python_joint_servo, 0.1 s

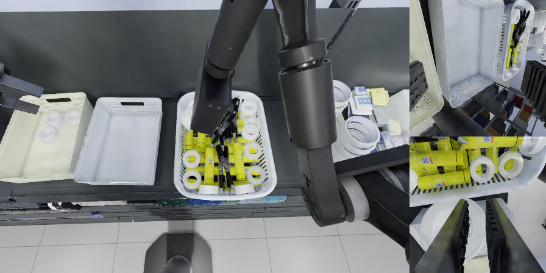R joints -50 85 73 -97 41 131 136, 466 -172 202, -10 25 -96, -99 10 13, 12. L joints -118 -82 112 -106 -61 96 -47, 529 191 204, 2 -75 -66, 2 -66 75, 72. Camera 256 -177 554, 45 -3 -89, -3 -100 2
right.servo_j([-0.868, 1.480, 1.275, -1.701, 0.720, 2.294, 2.368])
right.gripper.move(0.012)
left.servo_j([-2.051, -1.438, 1.947, -1.855, -1.066, 1.678, -0.826])
left.gripper.move(0.072)

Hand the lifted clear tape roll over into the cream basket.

right.servo_j([-0.954, 1.525, 1.389, -1.684, 0.819, 2.165, 2.323])
right.gripper.move(0.000)
left.servo_j([-1.948, -1.535, 1.838, -1.802, -1.179, 1.565, -0.677])
left.gripper.move(0.071)
